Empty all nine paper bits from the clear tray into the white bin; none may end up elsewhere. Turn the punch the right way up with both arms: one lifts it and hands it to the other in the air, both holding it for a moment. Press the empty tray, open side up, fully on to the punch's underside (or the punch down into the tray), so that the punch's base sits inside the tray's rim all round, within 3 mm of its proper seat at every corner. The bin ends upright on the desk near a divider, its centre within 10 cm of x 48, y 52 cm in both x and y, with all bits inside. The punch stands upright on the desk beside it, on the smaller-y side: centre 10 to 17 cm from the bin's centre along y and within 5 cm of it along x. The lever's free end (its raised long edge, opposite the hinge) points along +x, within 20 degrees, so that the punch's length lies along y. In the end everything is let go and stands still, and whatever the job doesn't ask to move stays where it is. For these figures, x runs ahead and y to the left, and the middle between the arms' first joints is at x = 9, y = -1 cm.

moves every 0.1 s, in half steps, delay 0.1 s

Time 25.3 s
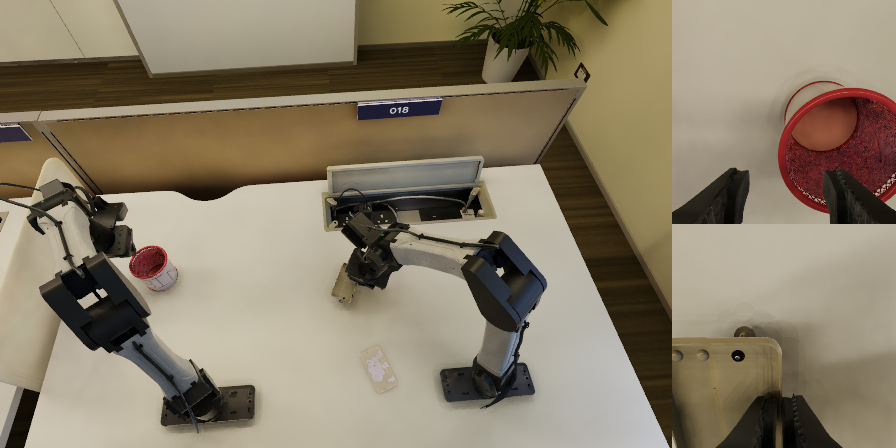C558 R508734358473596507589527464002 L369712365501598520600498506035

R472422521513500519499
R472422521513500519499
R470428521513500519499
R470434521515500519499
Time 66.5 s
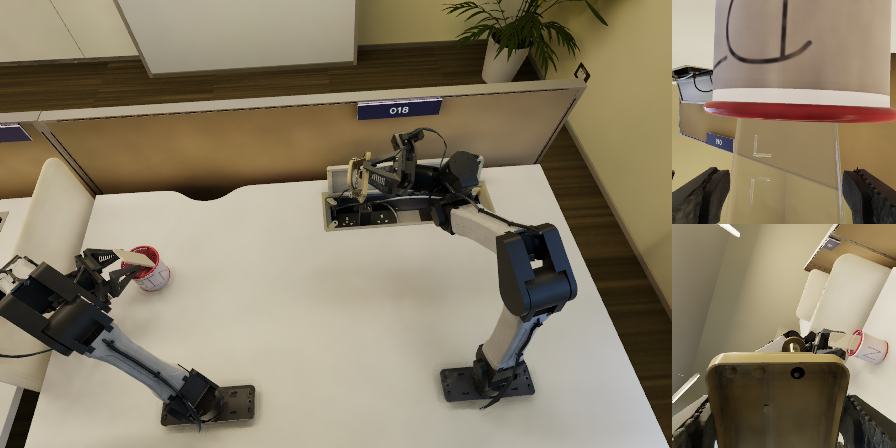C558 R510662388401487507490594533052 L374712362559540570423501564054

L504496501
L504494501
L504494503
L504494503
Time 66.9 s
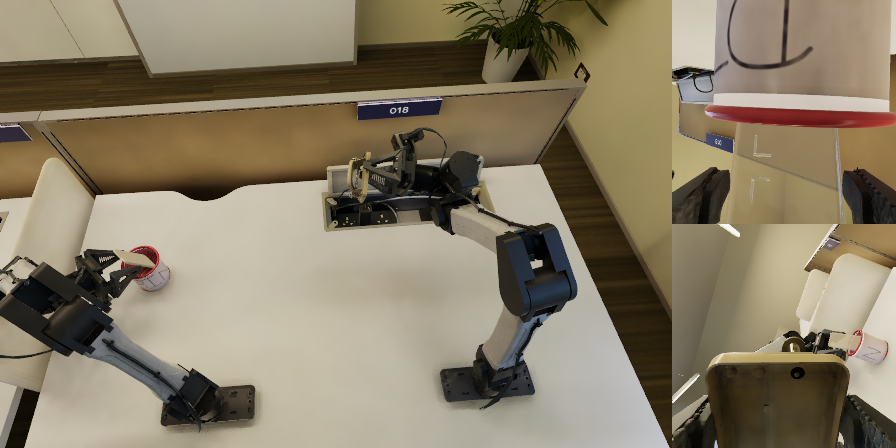C558 R510662388401487507490594533052 L374712362559540570423502564054

L503474496495498505500
L502454490490496512500
L505434493481498523500
L511422496474504532500
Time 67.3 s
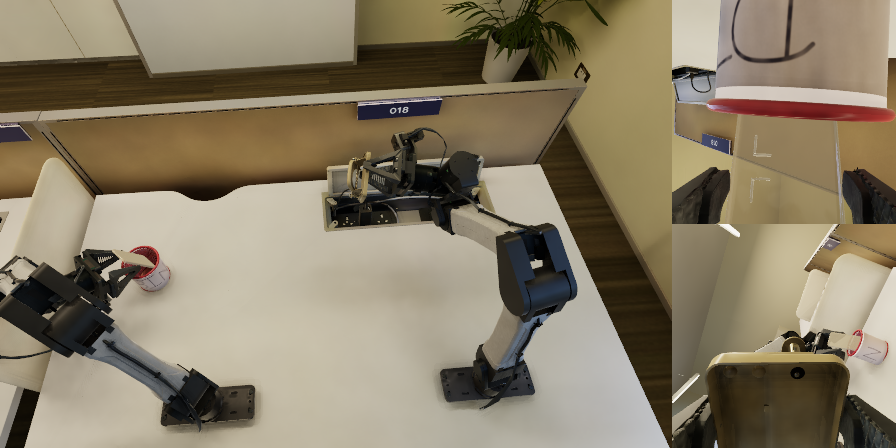C558 R510662388401487507490594533052 L373711361557543570422503562054

L517434507469512537500
L525454519464520538500
L535474521461526535500
L536480517459526535500
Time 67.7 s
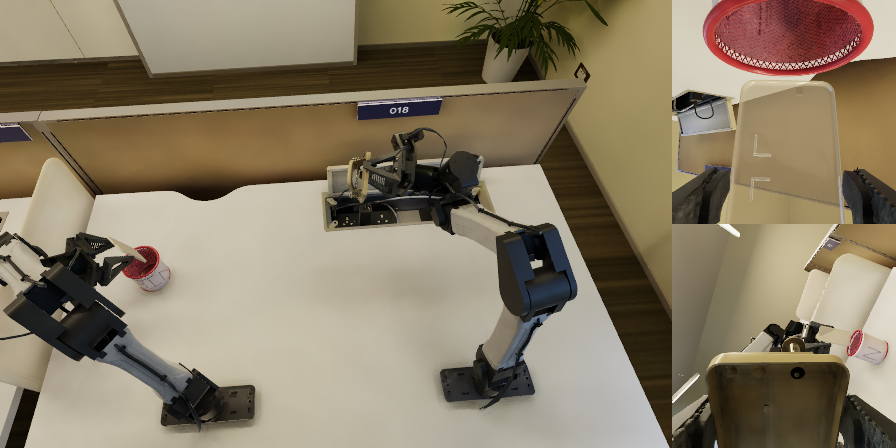C558 R510662388401487507490594533052 L374702364551560561425497566054

L532482512461524537500
L533488508461524537500
L535496507460524539500
L536498505462524542500
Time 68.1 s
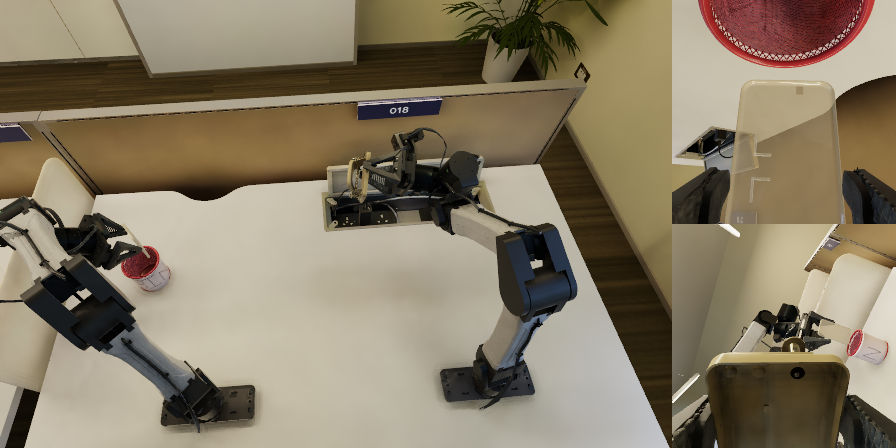C558 R510662388401487507490594533052 L380699369545579541437496577054

L536504505463522544500
L534506502465522546500
L532506502469522549500
L532500502472522552500
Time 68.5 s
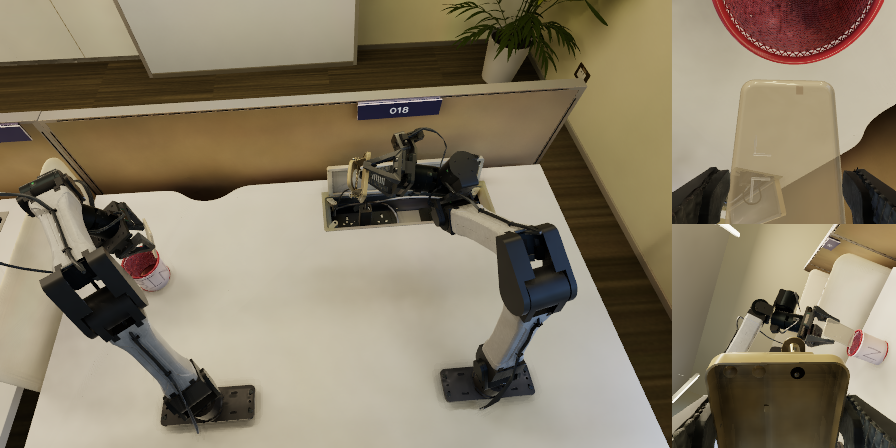C558 R510662388401487507490594533052 L388702371533592522448498586054

L530500502476522554500
L530496503478522555500
L528498503481522558500
L524502502485520558500
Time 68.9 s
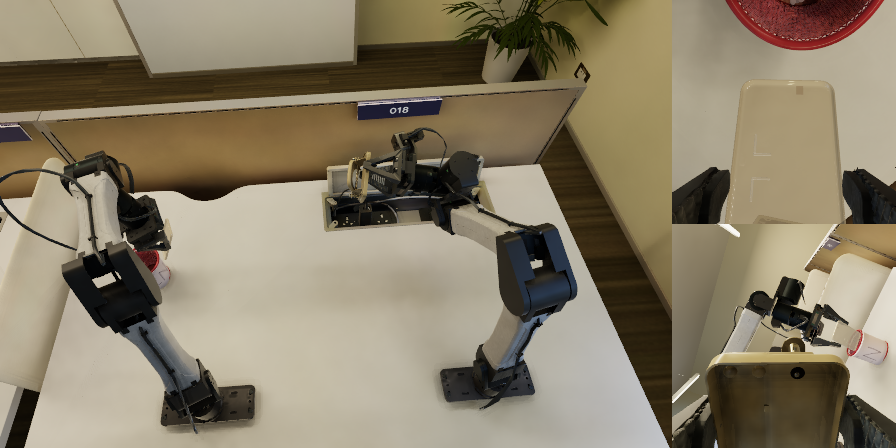C558 R510662388401487507490594533052 L396705372515599505461501592054

L522508500487520561500
L518510501491522561500
L513514505495522562500
L511516508497522562500
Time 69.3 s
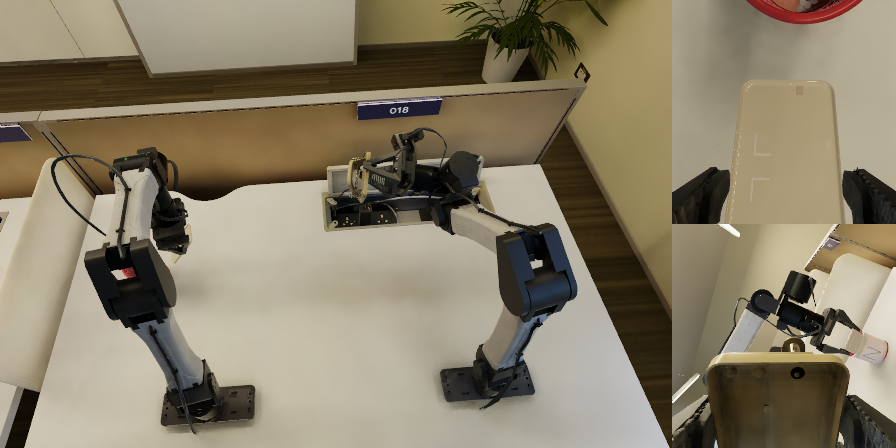C558 R510662388401487507490594533052 L404712372492600494473504596054

L508520512501524563500
L506522513502524564500
L506528513505526562500
L503530517509526563500
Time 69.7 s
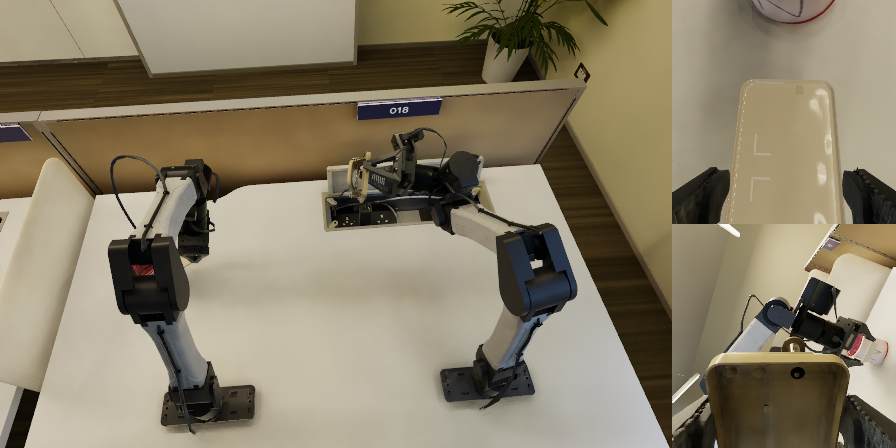C558 R510662388401487507490594533052 L408719371471595491484505599054

L503536519509526563500
L504538521511526563500
L506542523509526561500
L506544521507526558500
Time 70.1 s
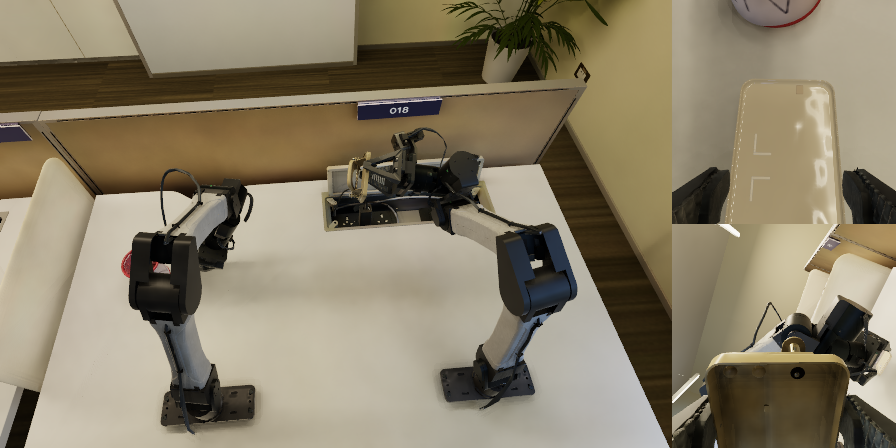C558 R510662388401487507490594533052 L412730369445584497498503600054

L500530522507520548500
L496518524509516538500
L494510523511512530500
L495510517507512526500
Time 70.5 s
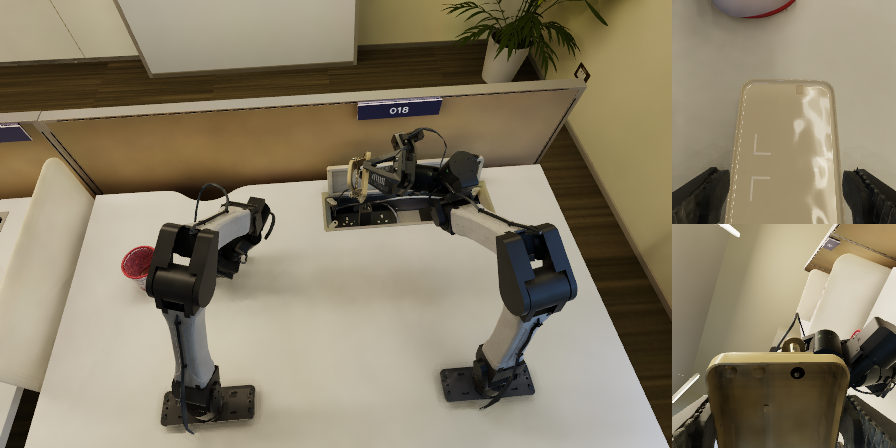C558 R510662388401487507490594533052 L413737370433575502505502600054

L499512514504512523500
L500506512502510521500
L500504512503508519500
L498502510503508517500
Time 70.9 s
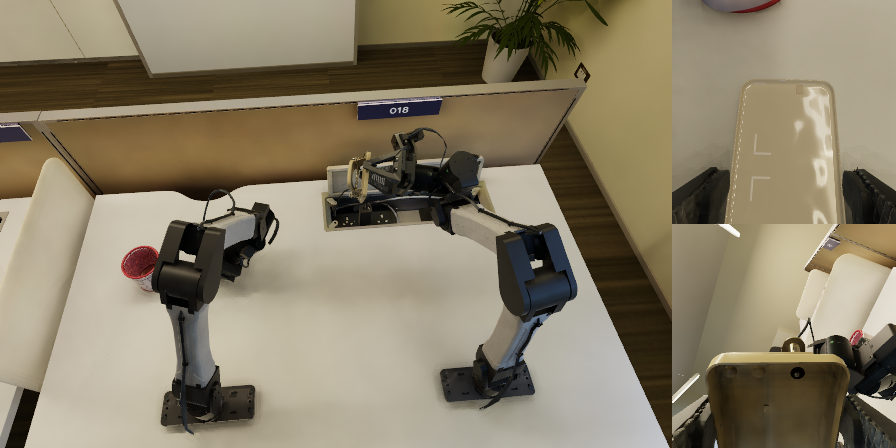C558 R510662388401487507490594533052 L413741371431572503506501600054

L499504508501508514500
L499508506501508514500
L501508506500508512500
L501506504498508510500
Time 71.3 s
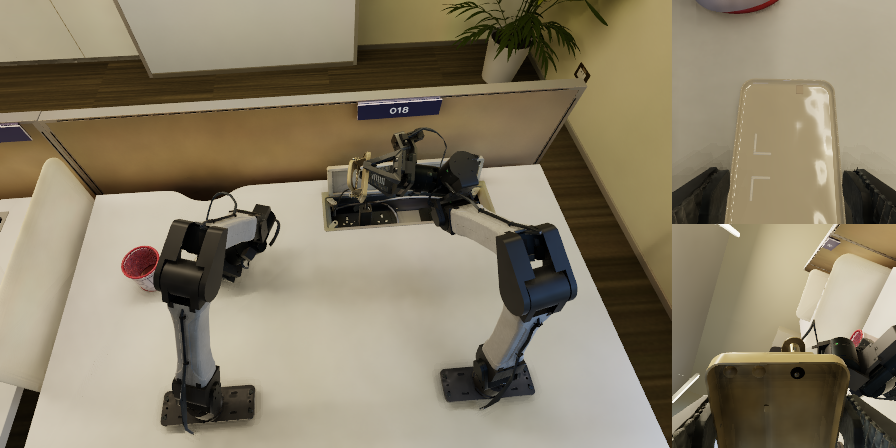C558 R510662388401487507490594533052 L412742371428569505507500600054

L505506505499506508500
L505504505499506508500
L505504505499506508500
L506504503499506506500
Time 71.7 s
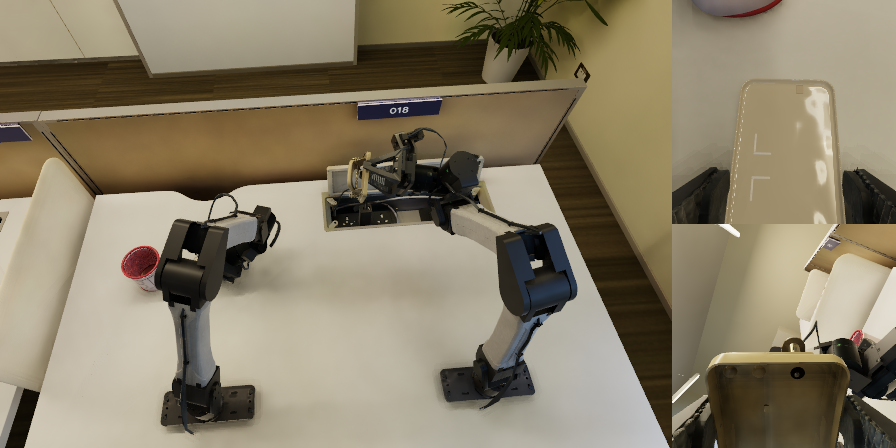C558 R510662388401487507490594533052 L412742372427568505507500600054

L506504503499506504500
L506502503
L504502503
hold
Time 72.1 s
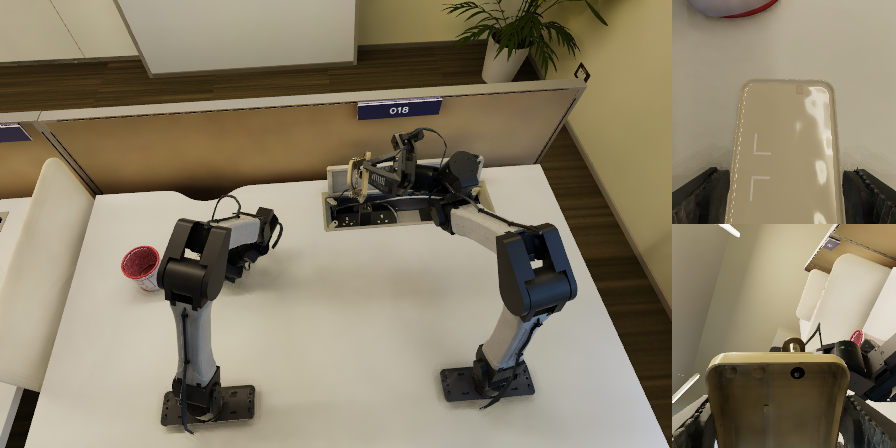C558 R510662388401487507490594533052 L412742372426567507509500600054

hold
hold
hold
hold
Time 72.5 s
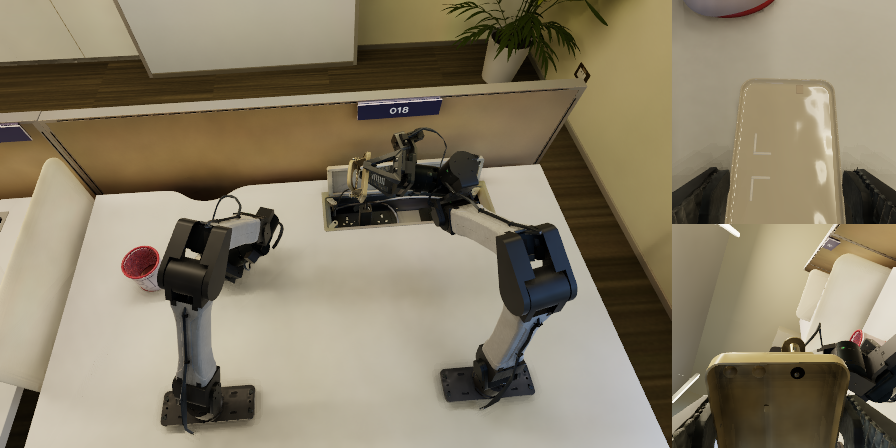C558 R510662388401487507490594533052 L412742372426567507510500600054

L500498498498500500514
L500496498498500500505
L500494498498500500509
L498492498500498500505
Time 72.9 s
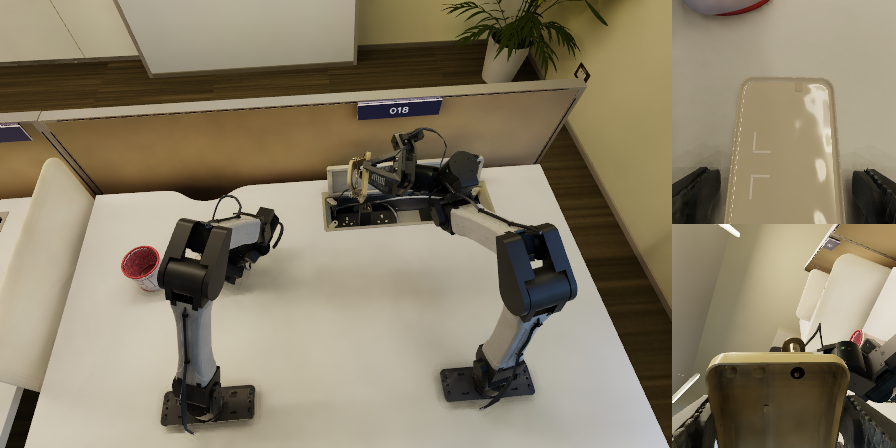C558 R510662388401487507490594533052 L413742372426567507510501599063

L498486498500498500515
L498480498500498502511
L500458498500498500506
L500434500
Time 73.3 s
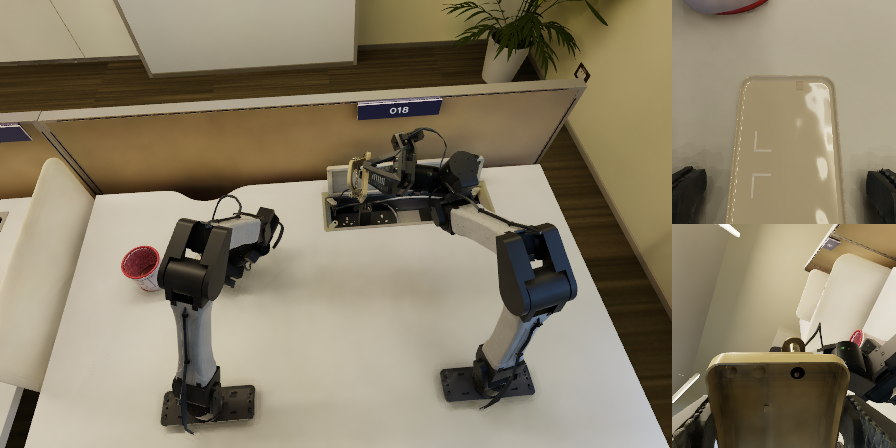C558 R510662388401487507490594533052 L413743372427568506510502599078

L515410507507510493500
L530390512513522484500
L545390512516534479500
L549406509515540474500
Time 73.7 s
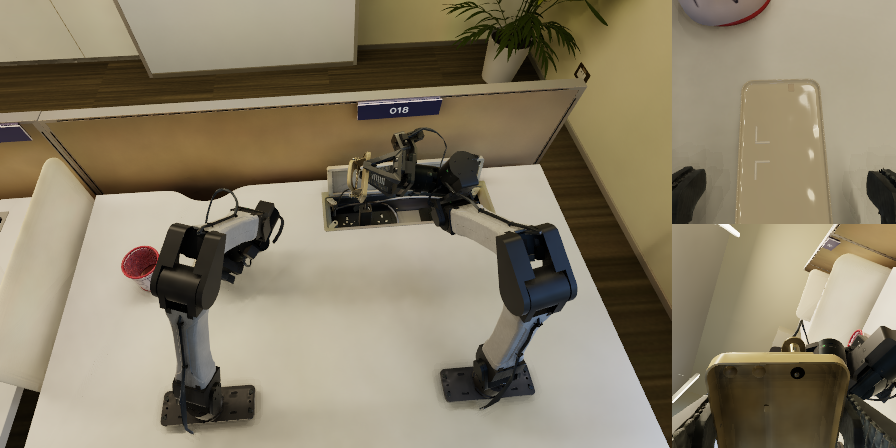C558 R510662388401487507490594533052 L417732373433572515519498598078

L551430509511542474500
L552440514511544472500
L556438518514546470500
L557434521516546468500
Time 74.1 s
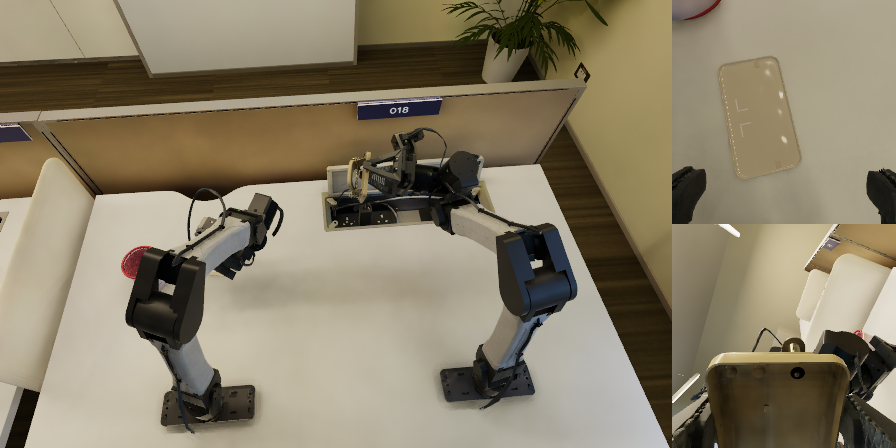C558 R510662388401487507490594533052 L425724373449580530539490592078

L559430521518546469500
L559432521518546467500
L561432520518546467500
L561430520518546467500
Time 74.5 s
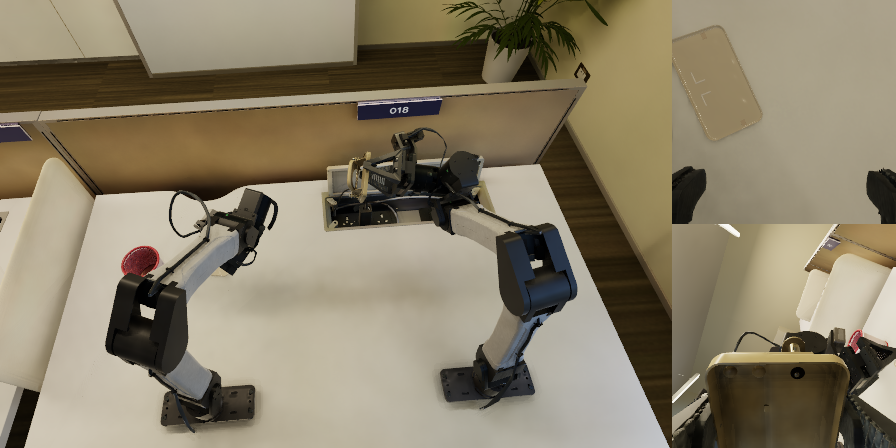C558 R510662388401487507490594533052 L434717375471586543556479580078

L560428519520546467500
L560426519521546465500
L558424519523544466500
L555422520523544464500
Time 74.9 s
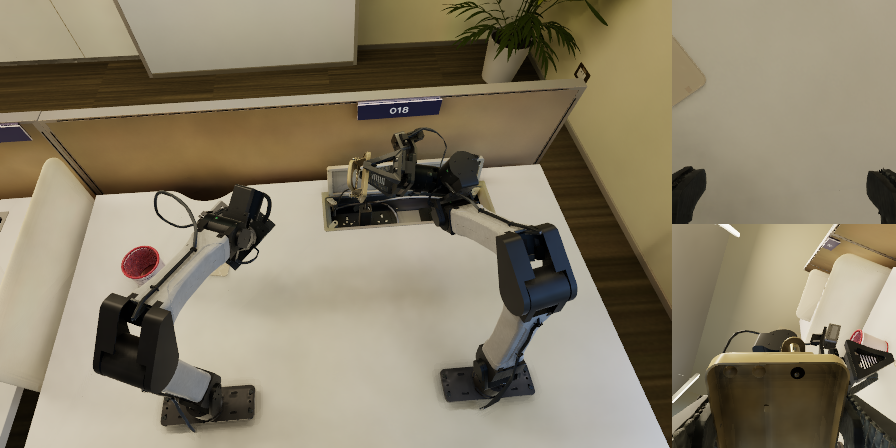C558 R510662388401487507490594533052 L443712376493587549567468567078

L559416521525544464500
L559410523525544462500
L562402526527544462500
L564392528532544461500
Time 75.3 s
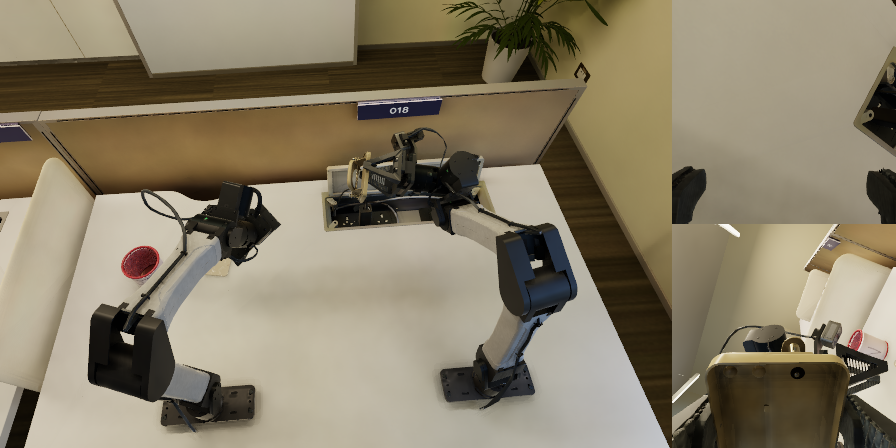C558 R510662388401487507490594533052 L452707376521585549573453549078

L564388528532546459500
L564390526532546459500
L564390526532546459500
L567396525532546461500
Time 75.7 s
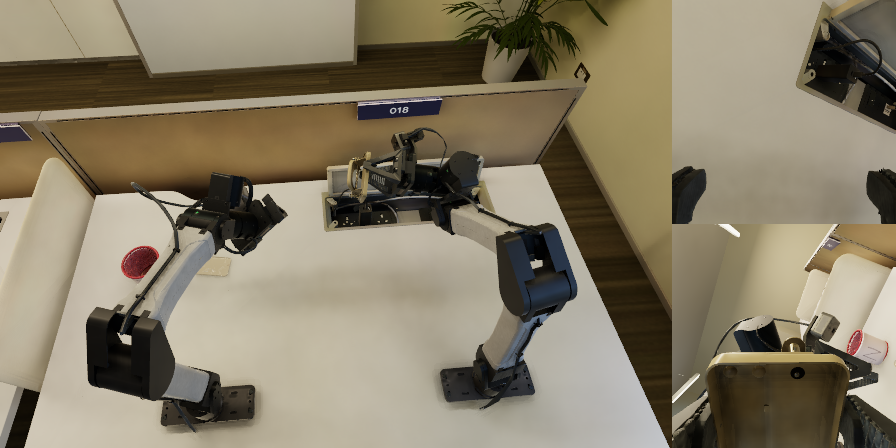C558 R510662388401487507490594533052 L460699377543576548572439532078

L567402523528546460500
L565404522528546460500
L565402520528546460500
L566398518530546461500
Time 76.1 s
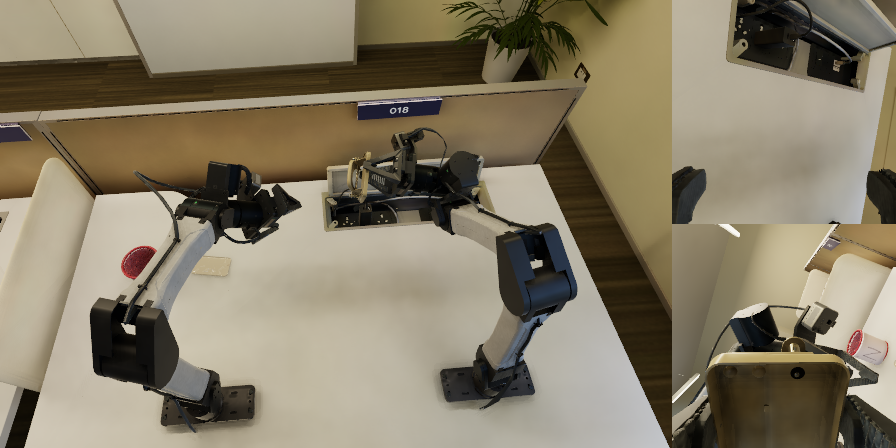C558 R510662388401487507490594533052 L471690379568562538563424512078

L566398516530546459500
L566398514530546459500
L567400510528546458500
L568398508528546458500
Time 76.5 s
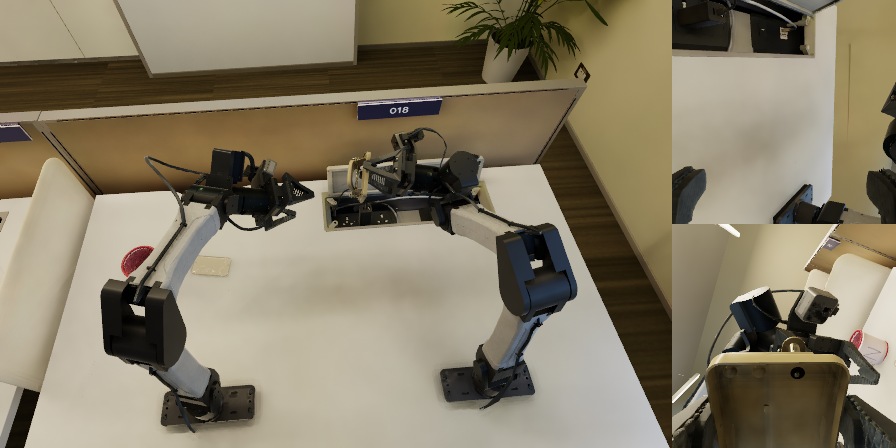C558 R510662388401487507490594533052 L480683382584547526550413496078

L572398505528548458500
L575398502530550459500
L571400499528548458500
L566404496528546460500
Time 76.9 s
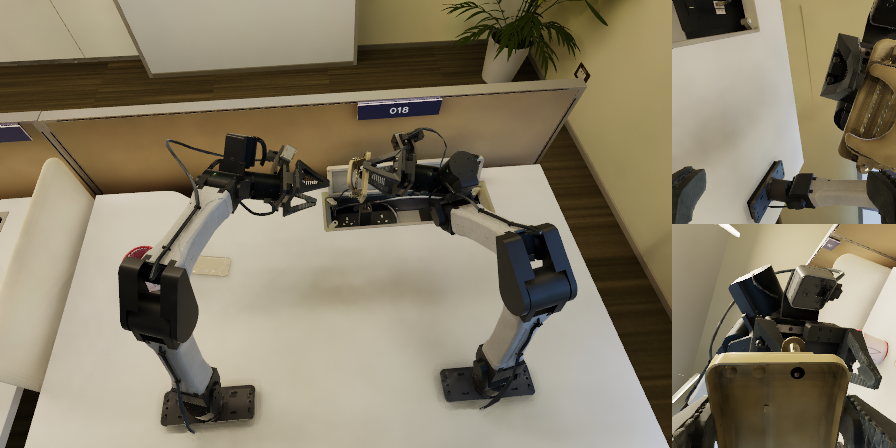C558 R510662388401487507490594533052 L491675384595530508531407482078

L552414493525538466500
L540422493524530472500
L520434491518520479500
L507442495515512484500
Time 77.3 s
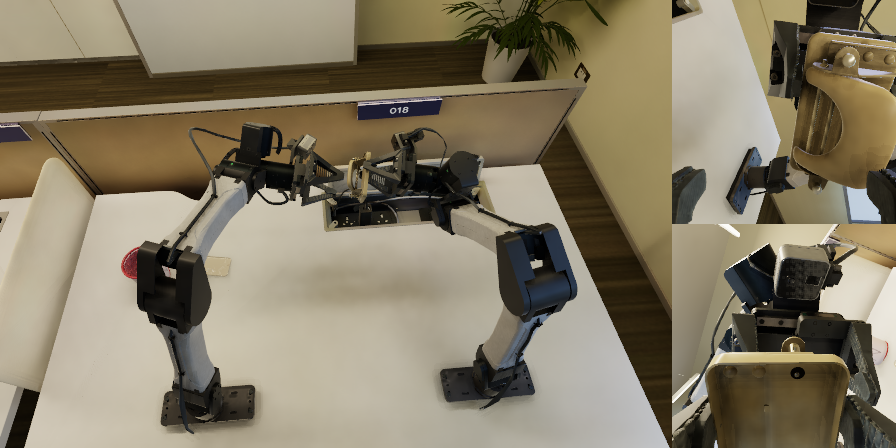C558 R510662388401487507490594533052 L498670383598519495517405474078

L501450496514508488500
L500456500514504490500
L500460500512504492500
L500460502512502492500
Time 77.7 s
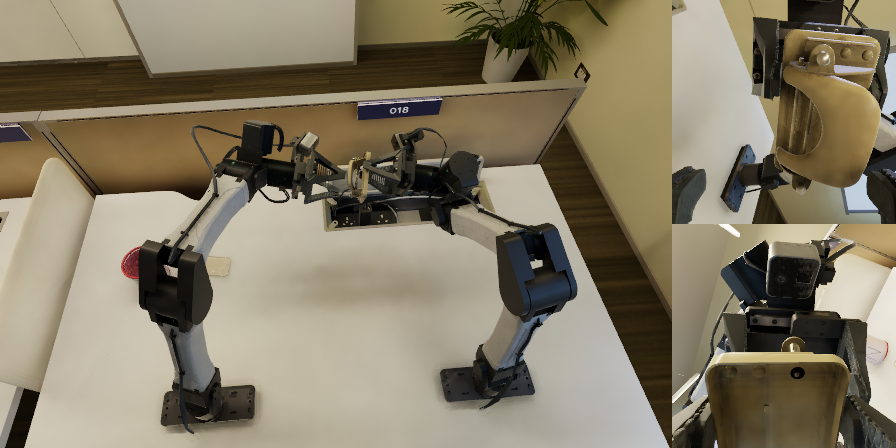C558 R510662388401487507490594533052 L499668383598516493514405472078

L500464500509502494500
L498476500507502495500
L498484500
L498490500
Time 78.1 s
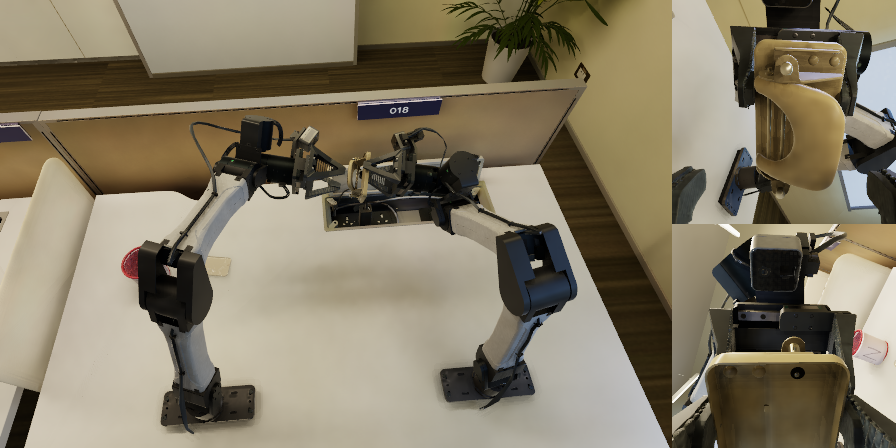C558 R510662388401487507490594533052 L499664383599514492510406468078

L498496500
hold
hold
L515500497
L531502496
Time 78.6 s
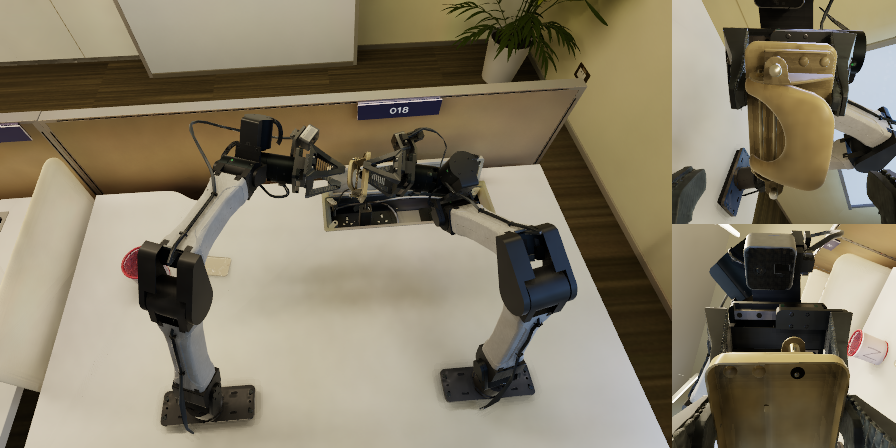C558 R510662388401487507490594533052 L499663383599513492510406467078

L541504497
L543510498
L530516503
L523522508498494502494
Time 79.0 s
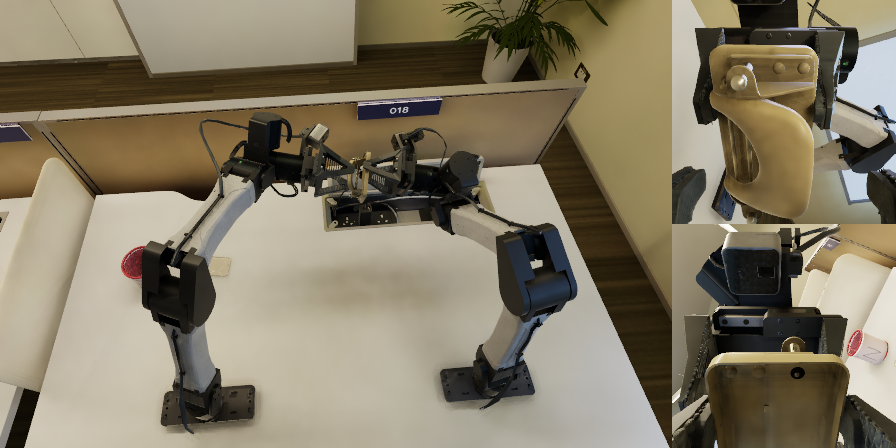C558 R510662388401487507490594533052 L505661381599512489507406465078

L519526510495492503494
L521528508495494503500
L523524506497494504494
L523524506497494504494
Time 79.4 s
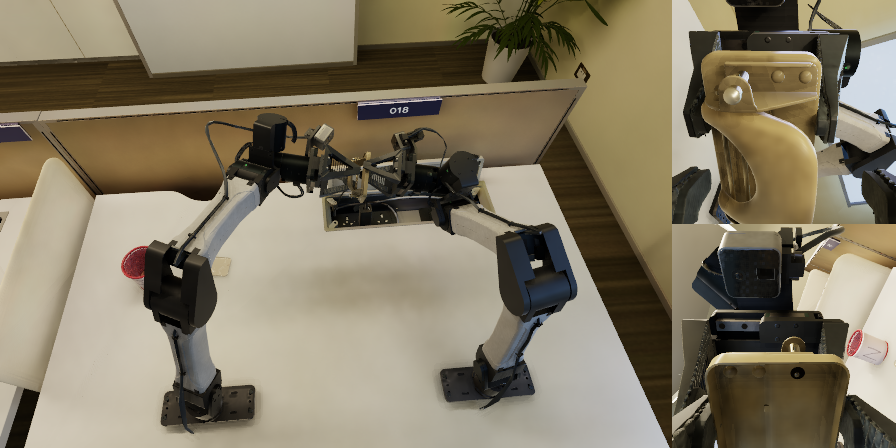C558 R510662388401487507490594533052 L508661381599511490507406465070

L523526508497494504500
L519528510495494505500
L512530510495494505500
L510530510495494505500
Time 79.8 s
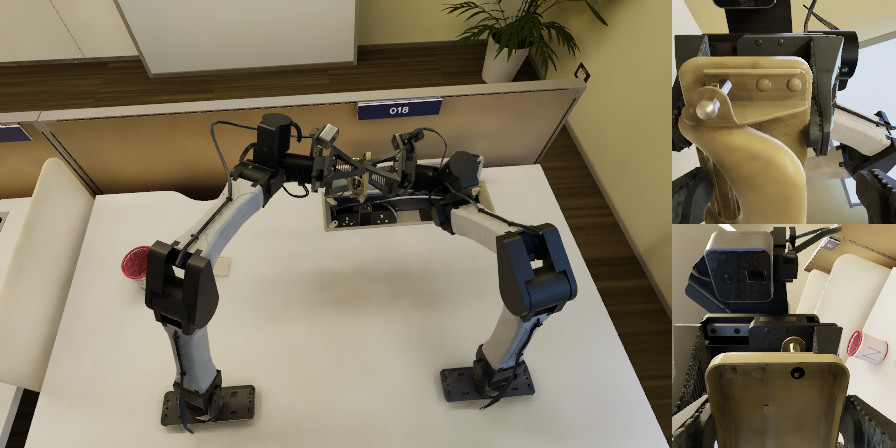C558 R511662388401487507490594533052 L510661381599511490507407465067

L510530510495496505500
L511530508495496505500
L511530508495496505500
L509528508495496503500
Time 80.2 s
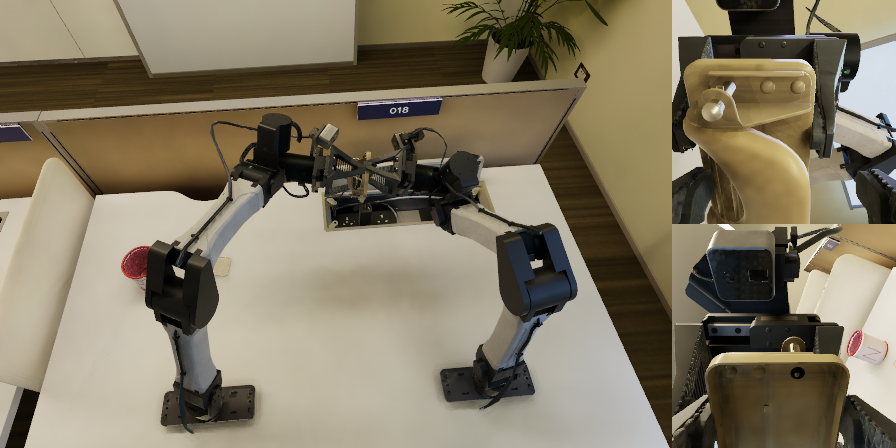C558 R511662388401487508490594533052 L510661382599512492508407465067

L508526503
L506520501
L502510500
L495496503
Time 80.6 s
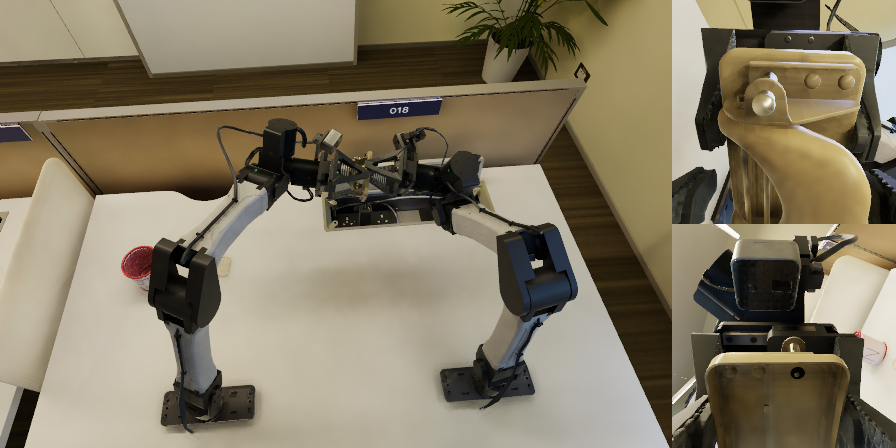C558 R511662389401487508490594533052 L512666382599513491510406468067

L491490504
L491490502
L494490499
L494490499
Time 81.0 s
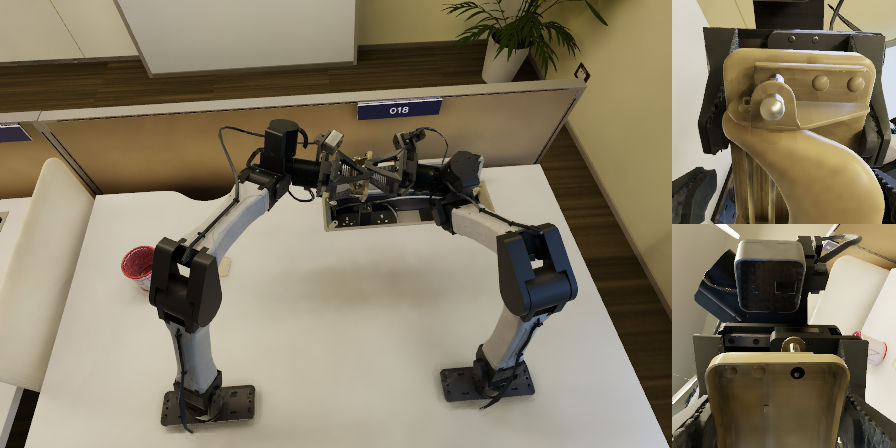C558 R511662389401487508490594533052 L512666382599513492510406468067

L494492499
L494492499
L496492499
L496492497
L499492496
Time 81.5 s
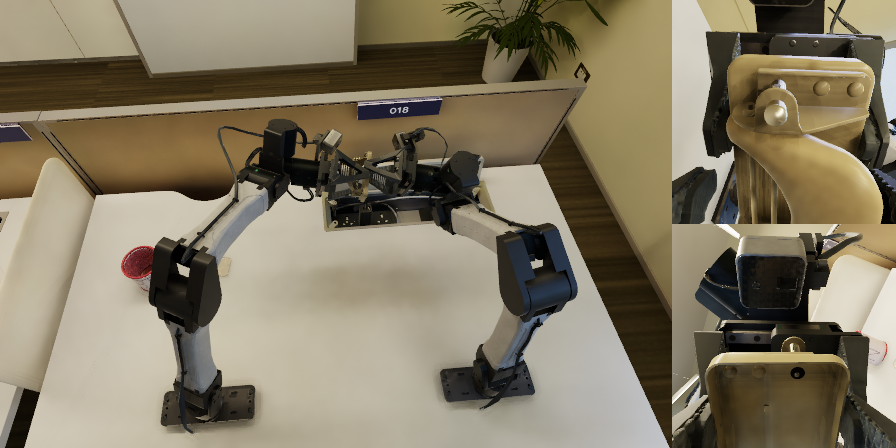C558 R511662389401487508490594533052 L511666382599513492510406468067

L499492496
L499492496
L499492496
L499492496
L499492496
L499494496
L499494496
L500498498
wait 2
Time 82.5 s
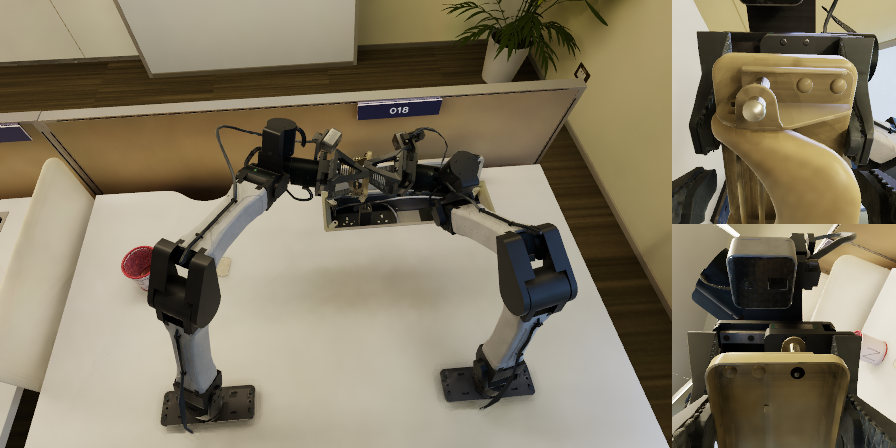C558 R511662389401487508490594533052 L511664382599513492509406467067

hold
L500500500
L498496500
L498496500
hold
L498496500500500502460
L498496500500500502460
L500494498502502500460
L500494498502502500460
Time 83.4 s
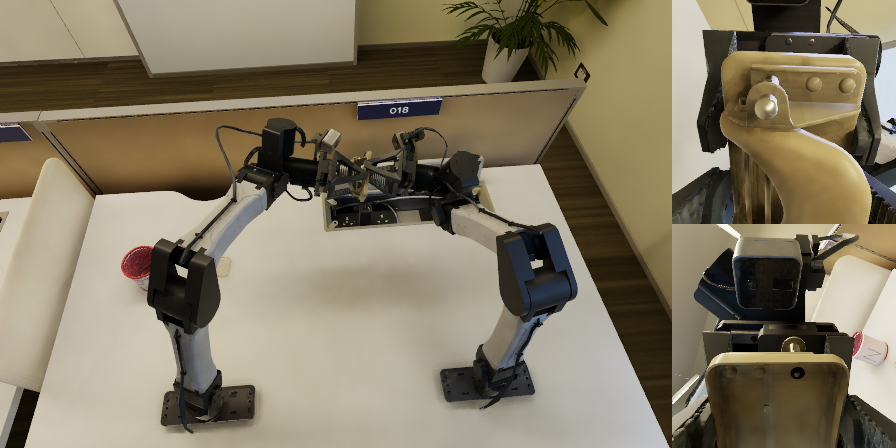C558 R511662388401486508490594534052 L511665382599513492510406467052

L500494498500500500460
L502496498
L502496498
L502496498
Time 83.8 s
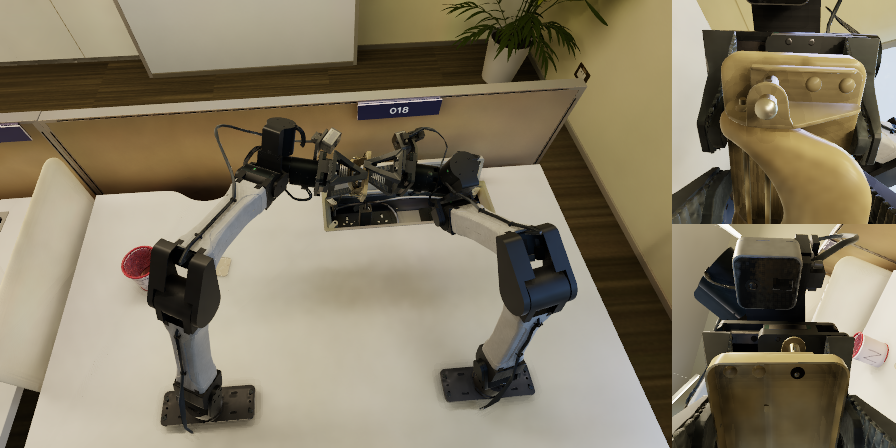C558 R511662388401486508489594534052 L511665382599514492510406468052

L502496498
L502496498
L502496498
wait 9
R498502498500498500524
R500502498500498500524
R500502500500498500521
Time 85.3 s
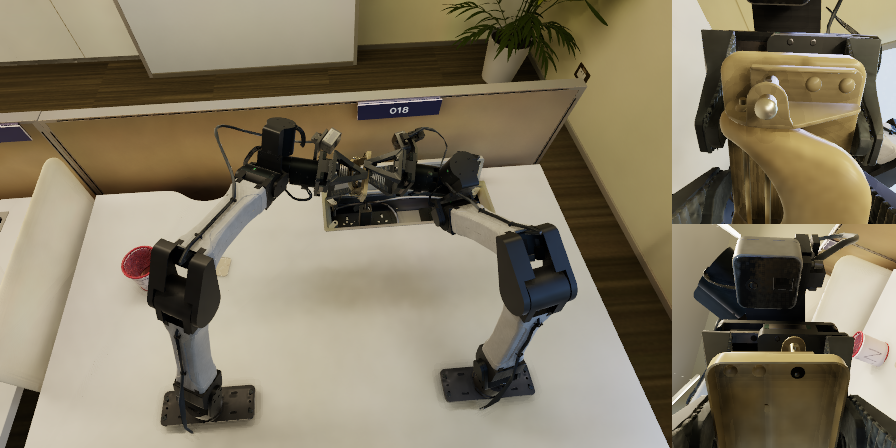C558 R511662388401486507490594534063 L511665382599514492511405469052

L500496502506502499490
R514502501 L488506500504496503490
R531502500 L478514498499490506490
R553506500 L460536497489480514490
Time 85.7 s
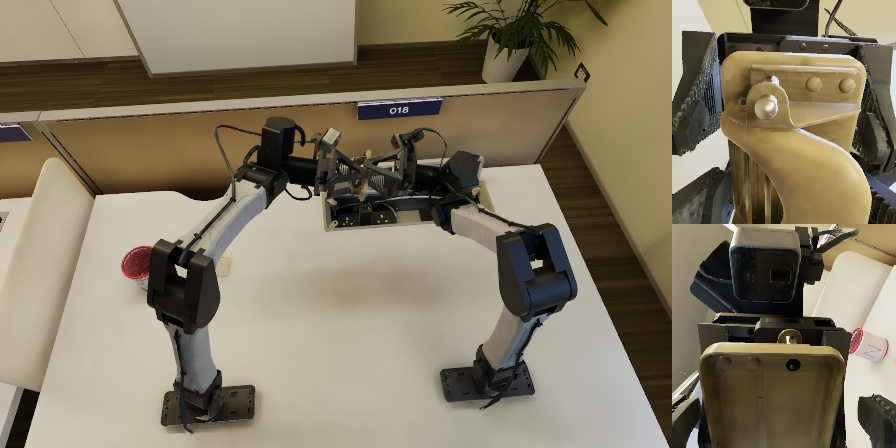C558 R512662388401487506490593534074 L510663381599514493511405470052

R568510496 L442556497480472521490
R560510493 L431574501471466525490
R547506488 L428584503468462529490
R523506488 L429590501466462530490
